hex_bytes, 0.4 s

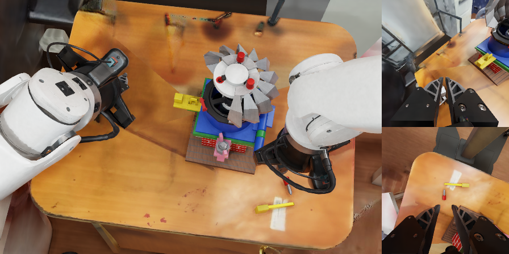R 168 849 291, 0 100 -3, -97 0 -24, 28. L -119 777 420, 28 74 61, 67 31 -67, 6. Camera 924, 0 92 39, 100 0 0

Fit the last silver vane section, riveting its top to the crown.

80A7EF8D47F58157FFA817787A08448897047ABED9
